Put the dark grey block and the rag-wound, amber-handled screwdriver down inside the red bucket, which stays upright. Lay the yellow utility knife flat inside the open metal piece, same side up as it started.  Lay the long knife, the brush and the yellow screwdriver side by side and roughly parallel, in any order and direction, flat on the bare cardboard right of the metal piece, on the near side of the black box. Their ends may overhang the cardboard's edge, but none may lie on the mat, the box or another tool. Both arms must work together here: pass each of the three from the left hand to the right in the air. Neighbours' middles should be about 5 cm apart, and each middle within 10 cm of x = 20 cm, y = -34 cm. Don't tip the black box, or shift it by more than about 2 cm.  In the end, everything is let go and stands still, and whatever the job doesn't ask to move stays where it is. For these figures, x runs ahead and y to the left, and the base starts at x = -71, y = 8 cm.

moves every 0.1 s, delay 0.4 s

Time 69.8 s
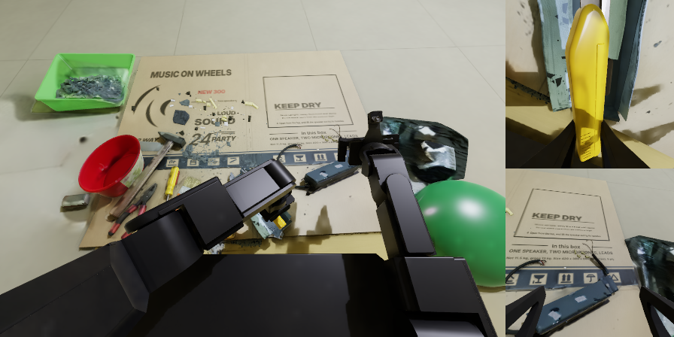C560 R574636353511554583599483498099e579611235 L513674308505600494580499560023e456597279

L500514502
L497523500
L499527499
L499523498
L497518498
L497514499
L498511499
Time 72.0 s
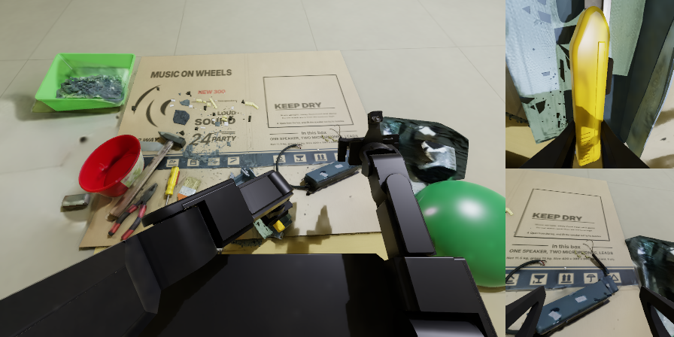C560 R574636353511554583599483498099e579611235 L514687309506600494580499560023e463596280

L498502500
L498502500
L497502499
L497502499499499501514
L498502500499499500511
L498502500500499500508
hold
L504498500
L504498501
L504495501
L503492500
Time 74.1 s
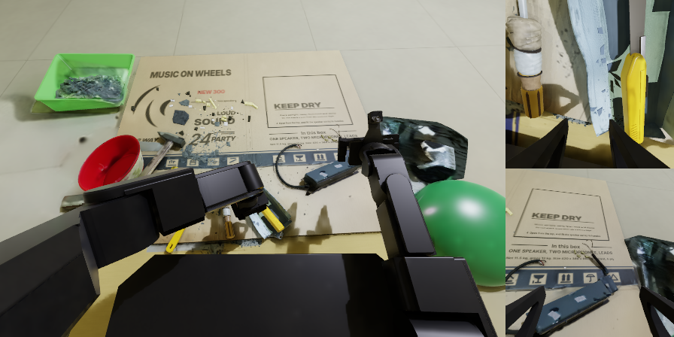C560 R574636353511554583599483498099e579611235 L495678310505599488591500542041e441589287

L428493514500522502500
L429494514500520502500
L439496512500516502500
L444497513500512504500
L460498511500507503500
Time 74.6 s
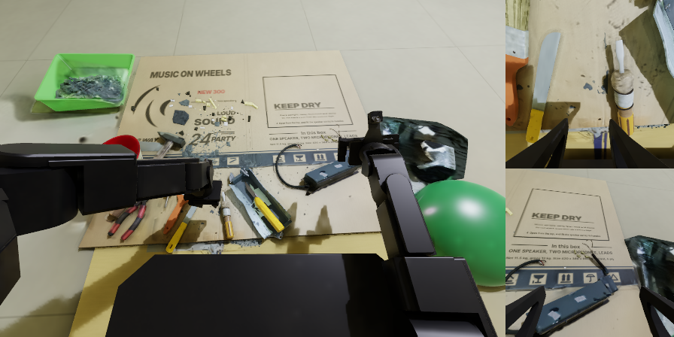C560 R574636353511554583599483498099e579611235 L462676316501599487600498498041e419572293

L472498511502503503500
L483499507502502502500
L489499505
L491499505
L492498506
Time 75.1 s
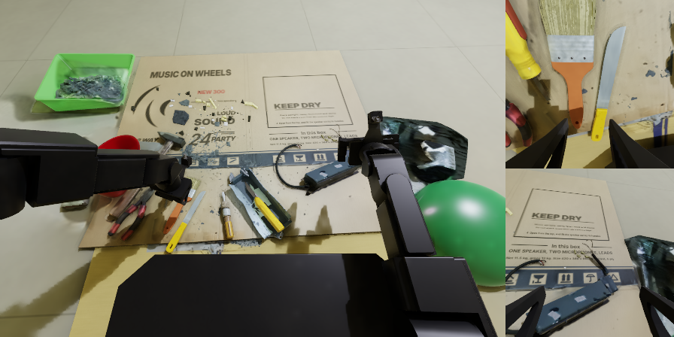C560 R574636353511554583599483498099e579611235 L437674319497599486595498468041e408563293

L492498506
L492499506
L493499504
L496500502
hold
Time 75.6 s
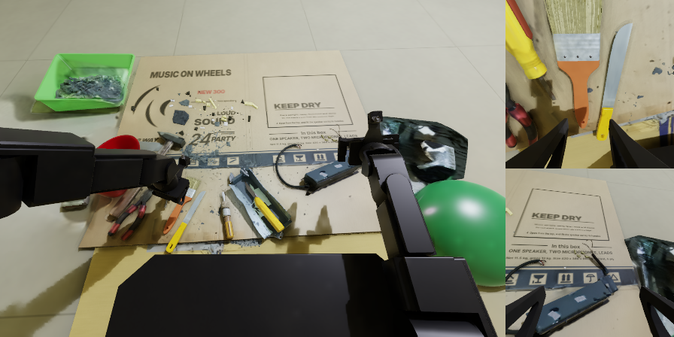C560 R574636353511554583599483498099e579611235 L436674319497599485594498467041e408562293

hold
hold
L500507501
L499514501
L497526499
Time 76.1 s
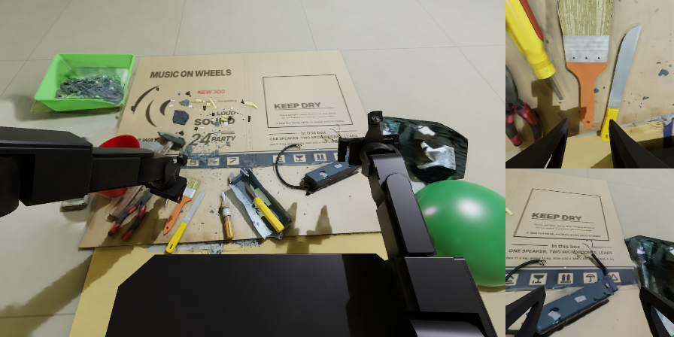C560 R574636353511554583599483498099e579611235 L434673320496599486594499467041e407562293

L502535497
L504534491
L501526493
L499518498
L501517498
L505516493
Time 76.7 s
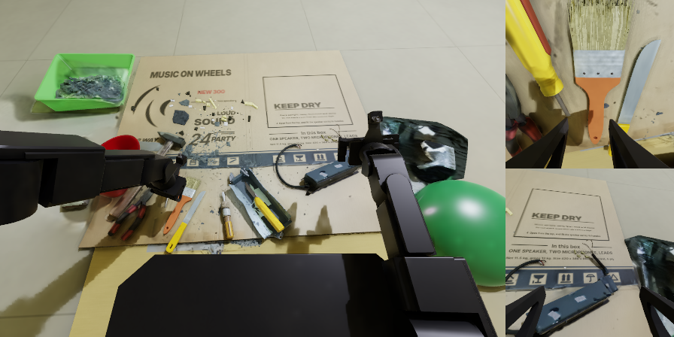C560 R574636353511554583599483498099e579611235 L432681323496599488594500467041e412566293

L506515492
L505511494
L505509495
L507507494
L508507493
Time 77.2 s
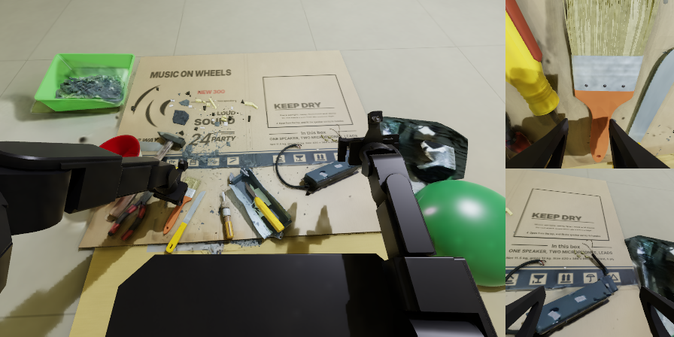C560 R574636353511554583599483498099e579611235 L430687323495599488594501467041e418572293

L508507492
L508506493
L508506493
L508506494
L508505494
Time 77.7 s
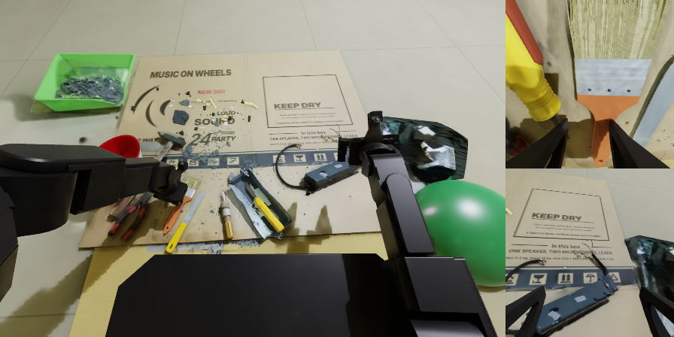C560 R574636353511554583599483498099e579611236 L430689324494599488595502467041e419573293

L507505494
L508505494
L507505494
L506505494
L506505494
L506504494
L506505494
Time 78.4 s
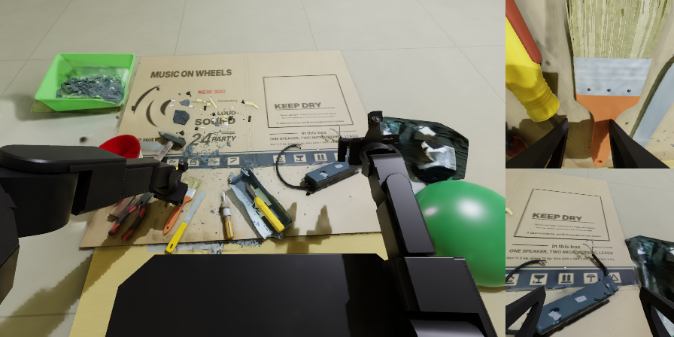C560 R574636353511554583599483498099e579611235 L430689324494599488595502468041e419573293

L506505494
L506505494
L506505494
L506503493
L506501493
L505496492
L505491492
L506489494
L498487500
L493489501
L495489504
L497491507
L497492507
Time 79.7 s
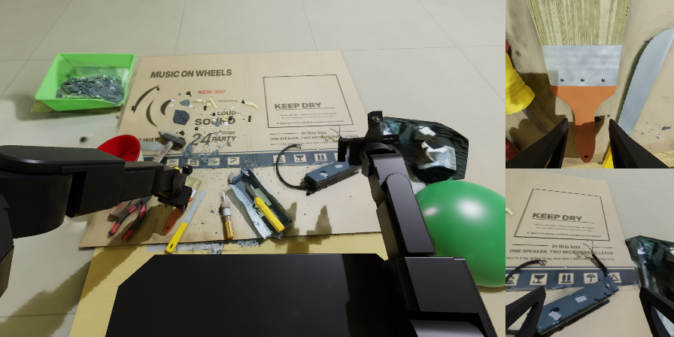C560 R574636353511554583599483498099e579611235 L434688319496599486594499467041e418573292

L495493507
L495493507
L496493507
L496495505
L498499502
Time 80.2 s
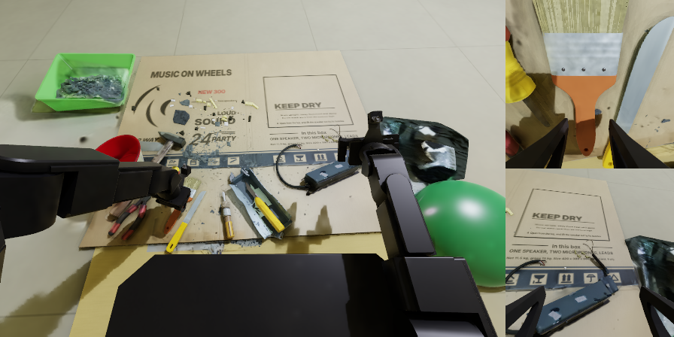C560 R574636353511554583599483498099e579611235 L434687318496599486594499467041e416572292

hold
hold
hold
hold
L500502500
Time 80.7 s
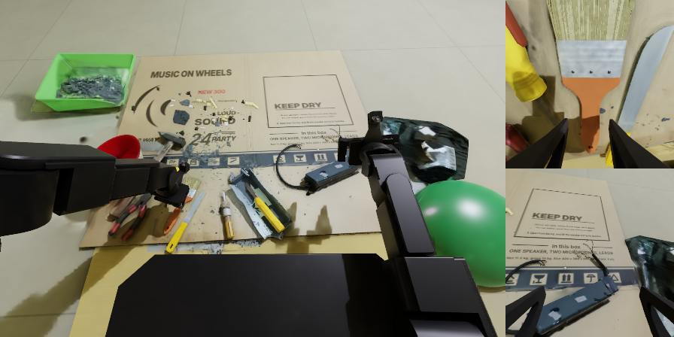C560 R574636353511554583599483498099e579611235 L433685320496599487594499467041e415571292

L502505501
L503507502500499500500
L500510501
L502510502
L502511500
L501513496
L500512495
L501510497
L501507498
L501506497
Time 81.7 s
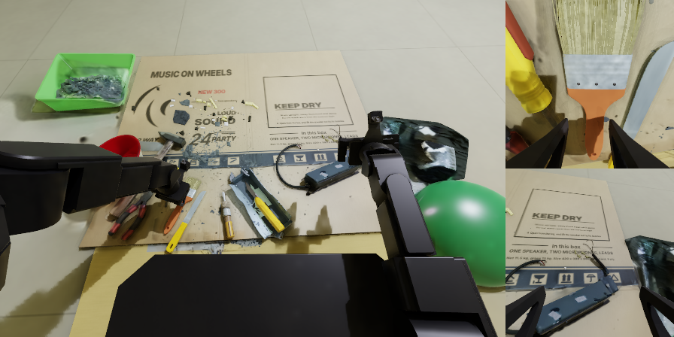C560 R574636353511554583599483498099e579611235 L432686323496599488594500467041e417572293

L501506496
L501506496
L502506496
L503504497
L502502499
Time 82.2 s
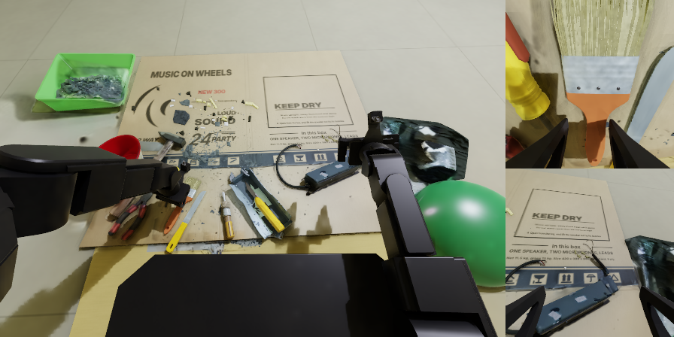C560 R574636353511554583599483498099e579611235 L432689323495599488594501467041e419573293

hold
hold
hold
hold
hold
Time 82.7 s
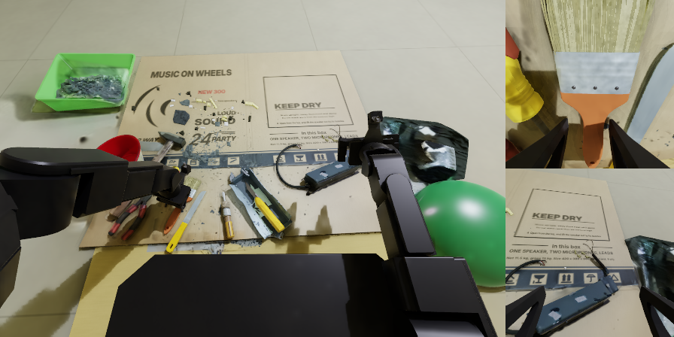C560 R574636353511554583599483498099e579611235 L432690321495599487595500468041e420574292

L502502499
L503504499
L503504499
L501502499
L499500500500500501470
L499500500500500500470
L500500500500500500482
L499500500500500500490
L500500500499500500490
L500500500500500500490
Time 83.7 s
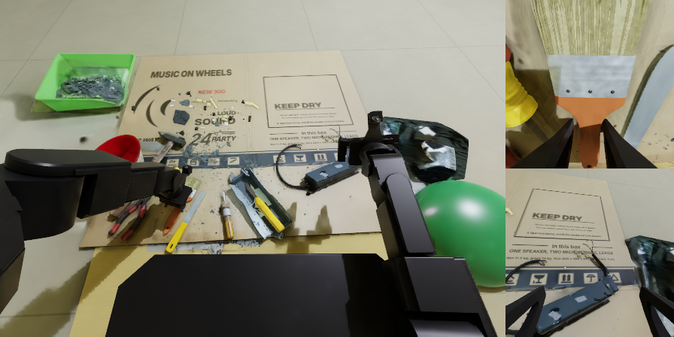C560 R574636353511554583599483498099e579611235 L433691321495599487595500468026e421575292

R495501497500499500460 L500497501
R490501494499498499460 L500494500
R476503486498495498469 L505479501
R465505477497493498490 L505466500499500499490
R454509470496491498500 L529459511501493495490
R447507469496490498500 L555462520502487492490
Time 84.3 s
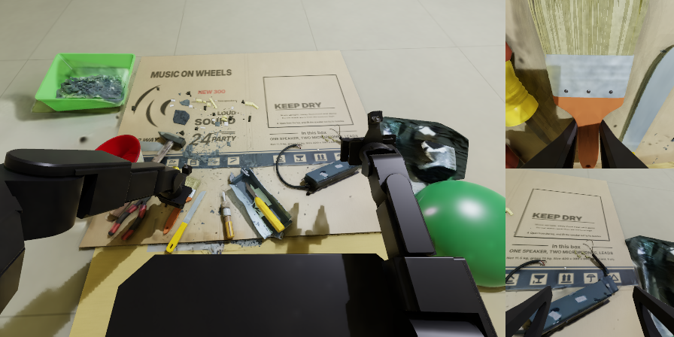C560 R574636353511554583599483498085e579611235 L433691321495599487595501468022e421575292

R445504469496490499500 L575468518501487490490
R446503469497490499500 L582470517502487489490
R447504469497490498500 L578469519502486490490
R447505468496490498500 L571468520502485491490
R446504469496490499500 L570468522503485491490
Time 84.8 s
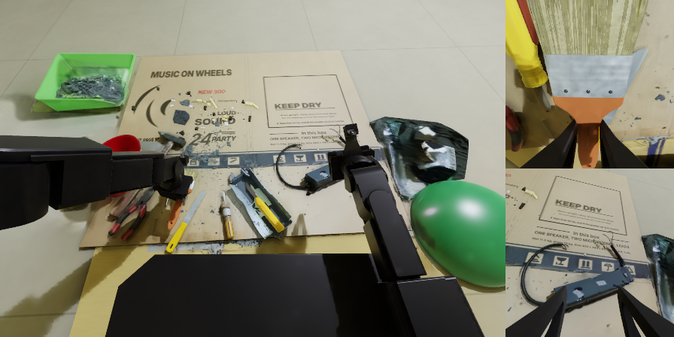C560 R560638343505558581597479509053e576612229 L437679322497599486599501484022e413568293

R447504469496490499500 L572467521503485491490
R452504471496491499500 L570468520502485491490
R456503473497492499500 L568468519502486491490
R465502478498494499500 L556474516502488493490
R470502482498495500500 L545480513501490494490
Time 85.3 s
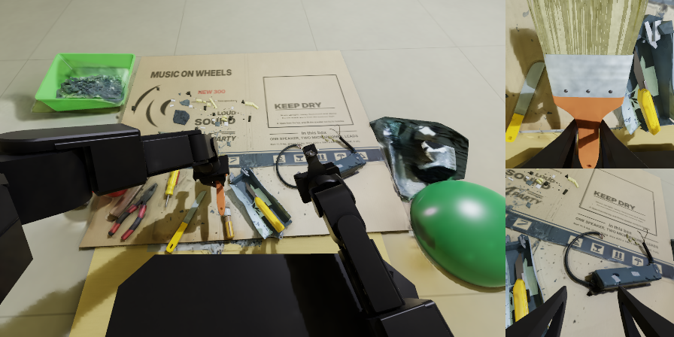C560 R533640328494564577593475528053e569614220 L474665331515598490597487518022e424569297

R479502487498496500500e500501500 L526488509501492497490
R485501490498497500500e503501502 L514493508501494498490e510510496
R492500495 L506497504e505508496
L505502498
L502503498
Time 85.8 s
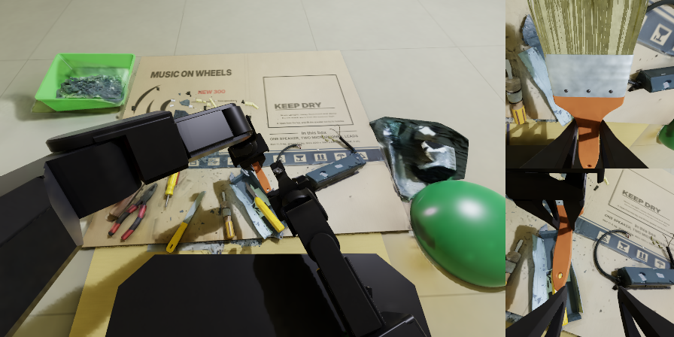C560 R517642318488568573588474540053e564614216 L502652339528596498589475538022e436572300

L501502499
L501502499
L501502499
L501502499
hold
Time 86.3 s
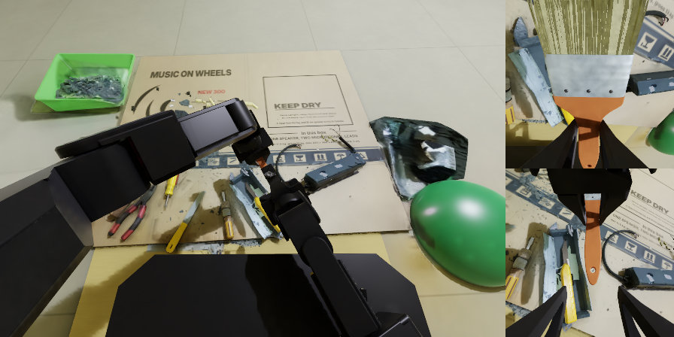C560 R513642316486569571587474542053e564614217 L504650341530596500587473542022e438573299

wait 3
R499505505
R497509510
R495519519
R493523530
R494520527
R493517519e496501523
R494514512e500501518
R494511511
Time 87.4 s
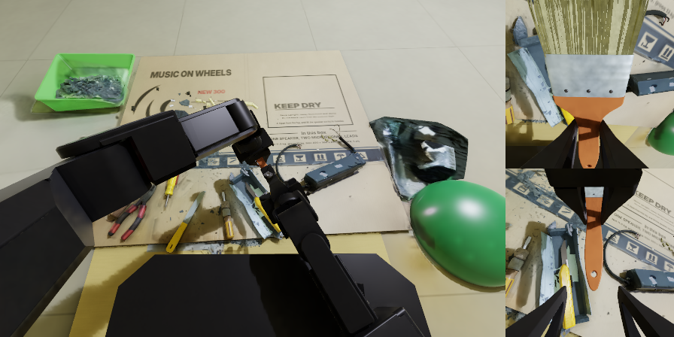C560 R513646319486569571586473543053e564614220 L504650341529596500587473542022e438573299

R497507508
R498506506
R498502505
R498500505
R497499505
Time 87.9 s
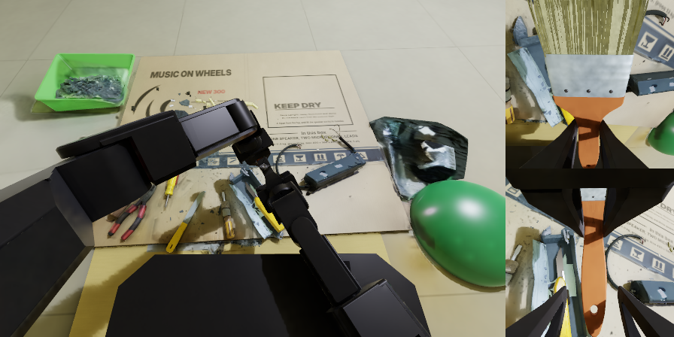C560 R511652327486569571587474542053e563614229 L504650341529596500587473542022e438573299

R497499504
R498499504
R499500503
R499501502
hold
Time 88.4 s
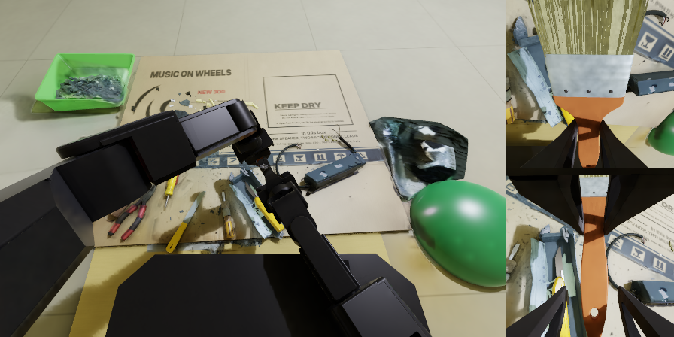C560 R511653327486569571587474543053e563614230 L504650341529596500587473542022e438573299

hold
hold
hold
hold
hold
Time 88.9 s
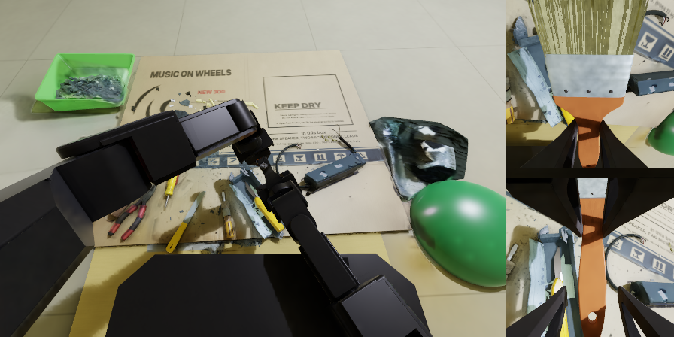C560 R511653328486569571587474543053e563614230 L504650341529596500587473542022e438573299

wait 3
R500500500501500500460
R500500500501500500460
R500501499500500500474
R500501499500500500491
R500501499500500500491
R500501499500500500491
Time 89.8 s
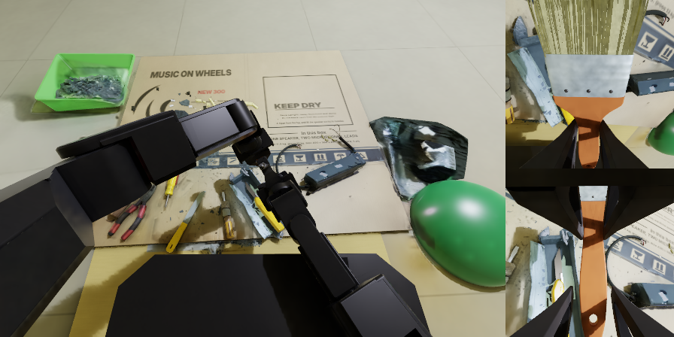C560 R511653328486569571587474542031e562614230 L504650341529596500587473542022e438573299

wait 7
L500500500500500500520
L500500500500500500520
L500500500500500500514
L501500500
hold
hold
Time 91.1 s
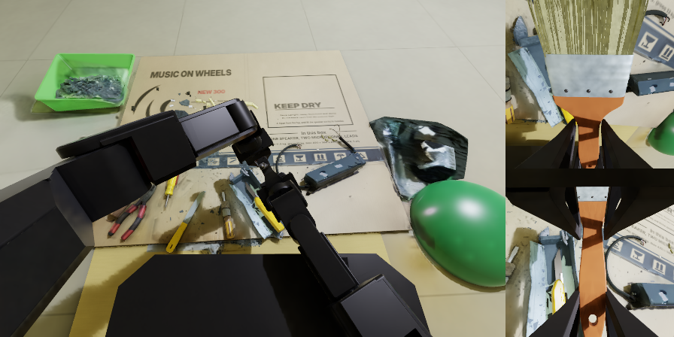C560 R511653328486569571587474542022e562614230 L504650341529596500587473542032e438573299

hold
L499494501
L497487501
R510502498 L484479497500504501511
R519503495499499502490 L475474491500508501511
R543503491498498504490 L453491486502513504506
R570507485497498504490 L446510476501518505500
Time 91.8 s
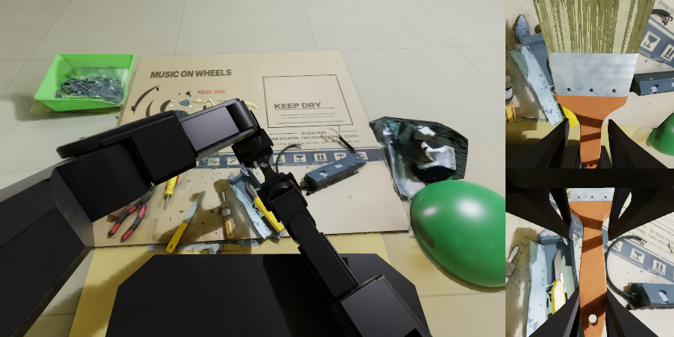C560 R511653328486569571587474542022e564614230 L503650340529596499587475543039e437573299

R585510482496498502490 L441524466499520508500
R582507481496497503490 L442525465498520508500
R576507479497497504490 L445523464498520507500
R576511474497498503490 L444523464498519507500e469495486
R570521462496498502490 L443524464498519507500
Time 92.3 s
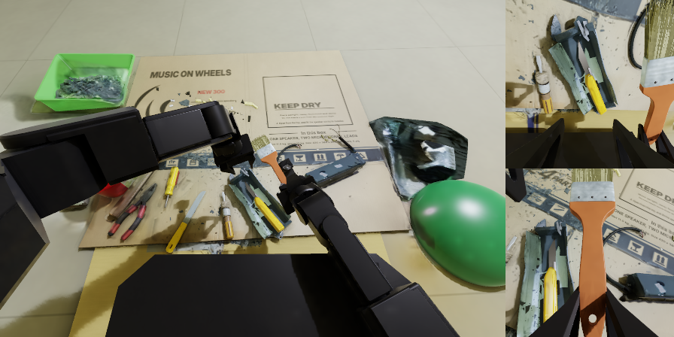C560 R521653326477569569587483546022e573613227 L490647333525597493594478528049e424567299

R564529455495498501490 L444525464497518506500
R553538445494498501490 L444527459496518507500
R545539442495499500490 L445526461497517507500
R535539449495499499490 L454520467497514506500
R528536458495499499490 L461517472497512505500
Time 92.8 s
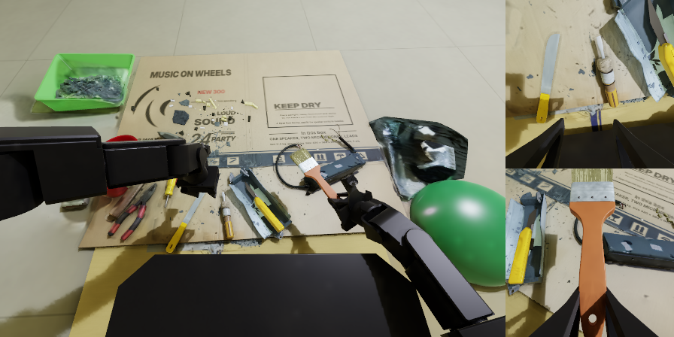C560 R557658313464568564585495553022e601601215 L460660316507598484599491489049e409563293

R520528478497499498490 L474512483499508503500
R514522489498500497490 L480508488499504503500
R508513494498499498490 L487504495
R504506497 L490502498
R504501501 L492502500
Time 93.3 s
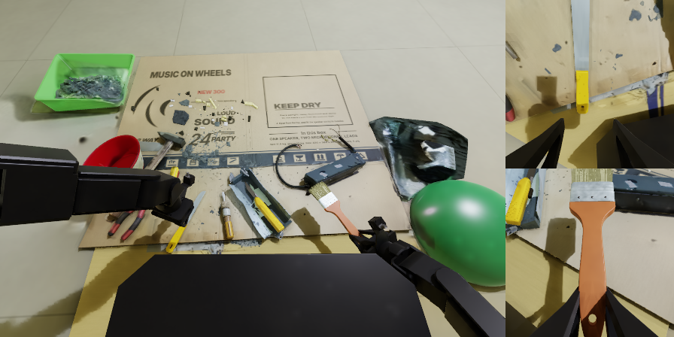C560 R571673293460569561584501554022e609594205 L440671300494598480593498463049e402563288

R503500501 L491502500
R503500502 L491501500
R503500502 L492501499
R503500502 L493501499
R503500502 L497501499
R503500502 L498501500
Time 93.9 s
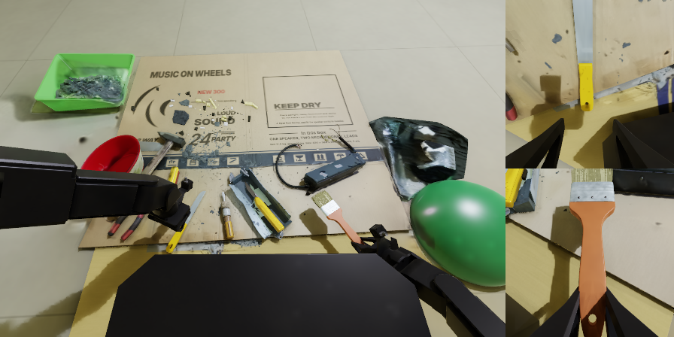C560 R573678290461571559584501554022e609594206 L438672298492597479592499460049e402563288

R503500502
R502500501
hold
hold
hold
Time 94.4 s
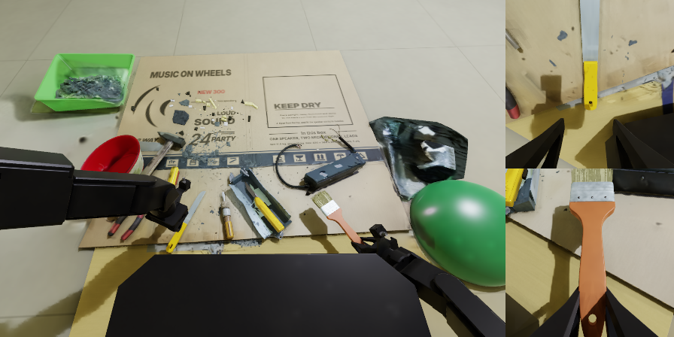C560 R574678290461571559584501554022e610594206 L436672298491597479592500461049e401563287

R500507500 L500509498
R500514500 L500517496500499500500
R500523500 L500528494
R498528499 L503534496500498499500
R495526498 L507530500
R492522496498502501490 L504522502
R492516497 L504514506
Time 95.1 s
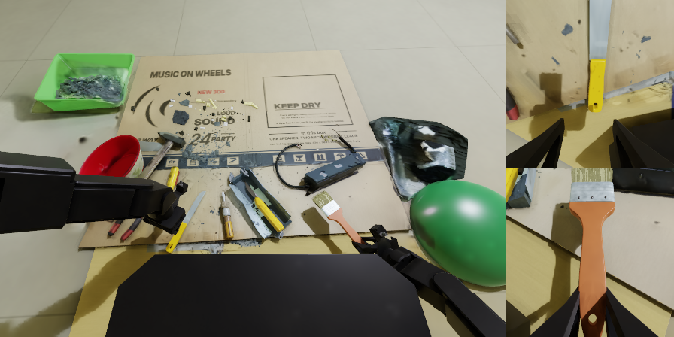C560 R575681291462571559583499555022e610594208 L433676297490597479592501462049e401565286

R492513498 L506512507
R492509500 L508508504
R492507500 L508506503
R491505500 L508502504
R491503500 L508501504
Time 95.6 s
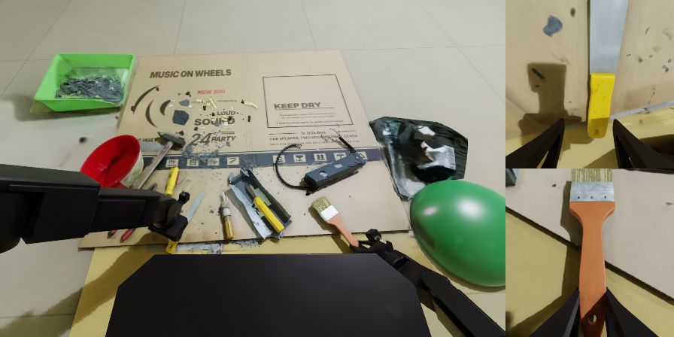C560 R576689290462572558583499555022e607597212 L433687295490597479593501462049e407572285

R491502501 L510500503
R491502501 L510500503
R491502501 L510500503
R493502500 L508501502
R497501500 L505501501
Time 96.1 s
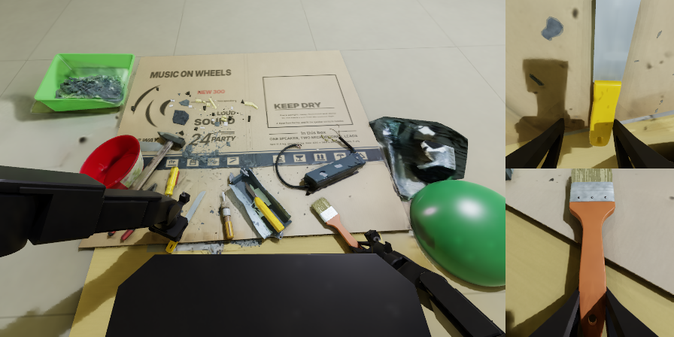C560 R577691290462572558583499555022e607598213 L432690295490597479593502462049e408574285

hold
hold
hold
L501503500
L502505499
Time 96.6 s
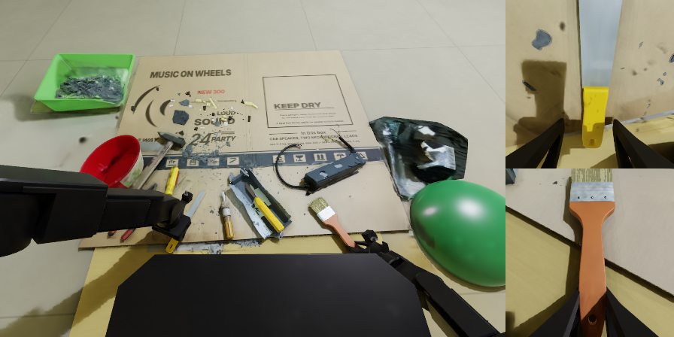C560 R575692290462572558584500555022e606598213 L434690296491597479593501463049e409574285

L502504499
L501502499
R500501500500500500518 L499501500500500500460
R500501500500500500518 L499501500500500500460
R500501500500500500513 L499501500500500500473
L500500500500500500489
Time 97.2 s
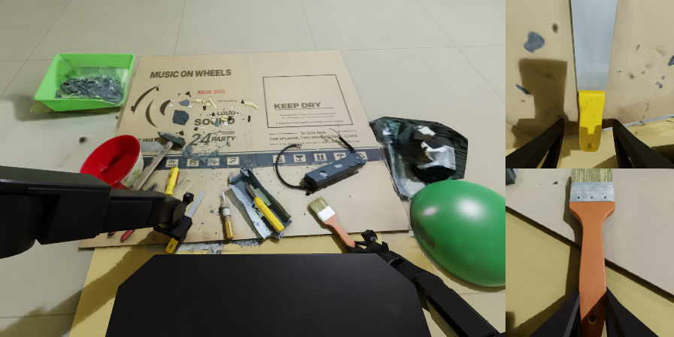C560 R574692290462572558584500555022e606598213 L435691296491597479593500463049e410575285

L500500500500500500489
L500500500500500500489
hold
R500498500 L500497500
R500495500 L500495500
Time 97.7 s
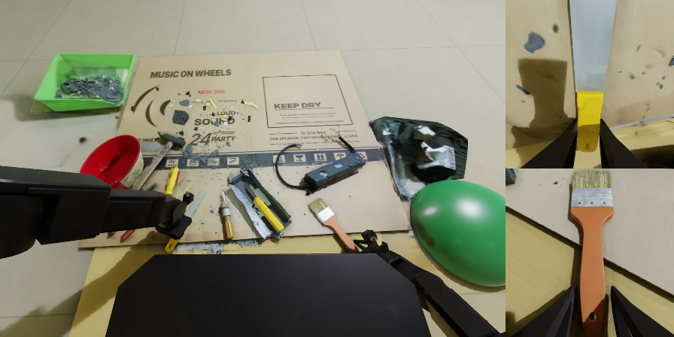C560 R574692290462572558584500555038e606598213 L435691296491597479593500463021e410575285

R500479500 L502481501
R500464498 L505468501
R495449506502500501513 L523463514500495496490
R495444512501500499513 L541464530502488494490
R484437528504500499508 L557470538503486492490
R479435535505500498500 L567472537502487491490
R470441534505500498500 L565473538502486492490
R462445535506501499500 L560473538502485492490
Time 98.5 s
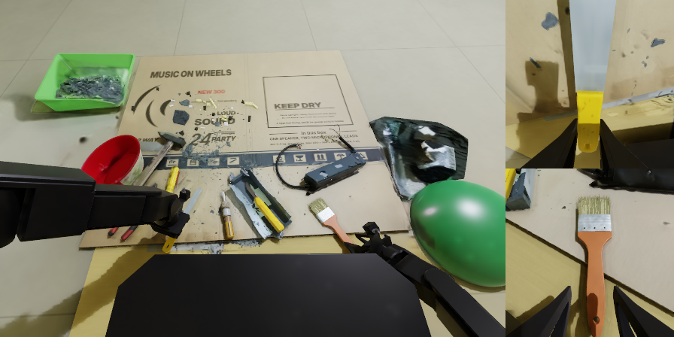C560 R571679293463573557584501554047e607596208 L437682296493597476596500471021e406571286

R447451536507502499500 L555473540503485493490
R438458532507502498500 L554474541503484494490
R429472521506501498500 L552474542503483494490
R427480517506501497500 L552474543503483494490
R429488512504502497500 L550475541502484495490
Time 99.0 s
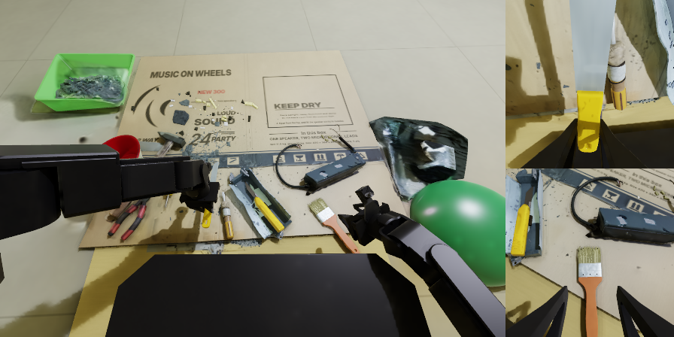C560 R561654308471574561586492551051e603599209 L466669311511597477599488500021e415571292

R430491511504502497500 L548476539502485495490
R441495509503501497500 L539479534502487496490
R452500506501501498500 L530483528501489496490
R471502503500501498500 L517488521501492498490
R481503501 L510491516501495499490
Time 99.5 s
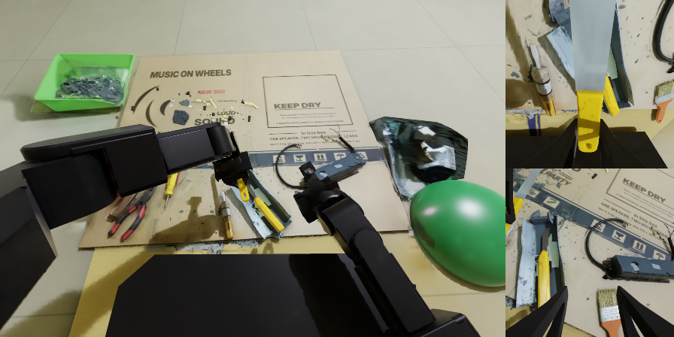C560 R532644317481571568587480545051e582610217 L489659326525595483594480526021e428573297

R493503500 L505494511
R498503499 L502495508e503502500
R500502499 L500496506e501502499
L502497503
L502498502
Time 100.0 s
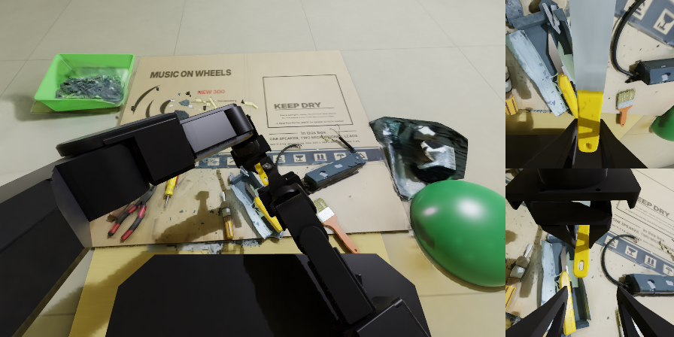C560 R511642321485569571587475542051e564614223 L503653336533594488587474541021e438573300

R500502499 L502498502
hold
hold
hold
hold
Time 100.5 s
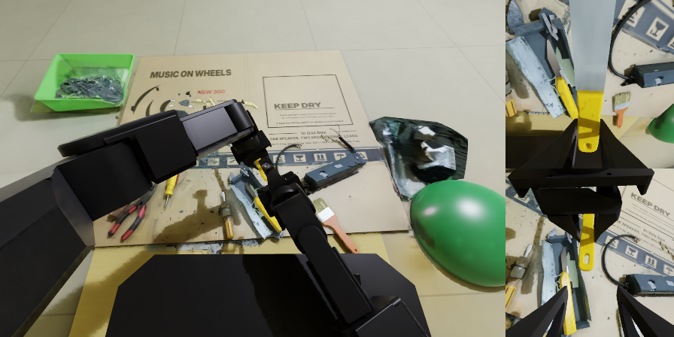C560 R511642321485569571587475542051e564614223 L503652339533594490587474542021e439573300

hold
R498505504
R496510509500500499500
R493517518
R490521524
R493521520
R497519514e501499521
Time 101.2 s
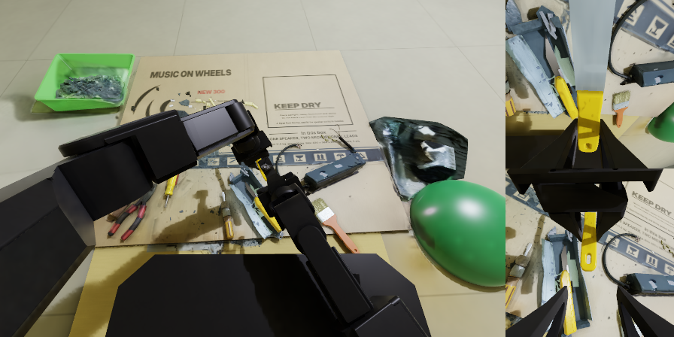C560 R511644321486569571587475542051e563614224 L504652339533594490587473542021e439573300

R499515509e505499517
R498511509
R505509506
R505508503
R505505502
